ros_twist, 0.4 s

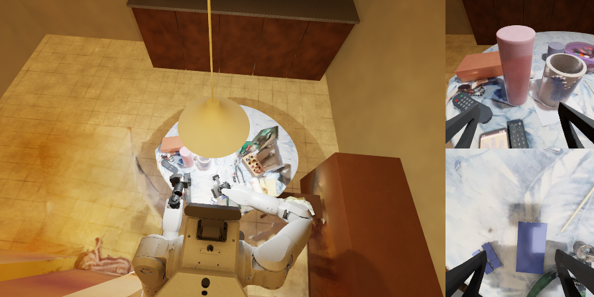R 401 2 73, 20 23 -95, 55 -83 -8, 78. L 455 246 211, 94 -1 -34, -1 -100 0, 89. Camera 59 -26 1480, 43 2 -90, 8 -100 2

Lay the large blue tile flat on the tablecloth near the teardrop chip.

right_twist: {linear: {x: -0.002, y: -0.005, z: -0.015}, angular: {x: -0.02, y: 0.00, z: -0.01}}
right_gripper: {position: 0.078}
left_twist: {linear: {x: 0.000, y: 0.000, z: 0.000}, angular: {x: 0.00, y: 0.00, z: 0.00}}
left_gripper: {position: 0.089}
